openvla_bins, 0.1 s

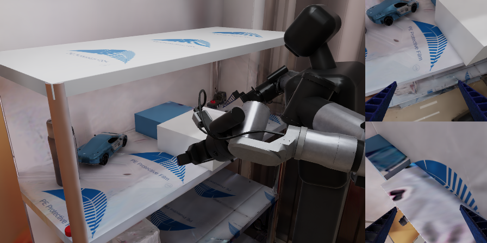R 221 -25 1416, -82 55 13, 54 83 -13, 103. L 35 110 920, -41 27 87, 87 -18 46, 103. Camera 1027, 0 -93 -38

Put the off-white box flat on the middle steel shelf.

128 128 128 128 128 128 255 128 128 128 128 128 128 255
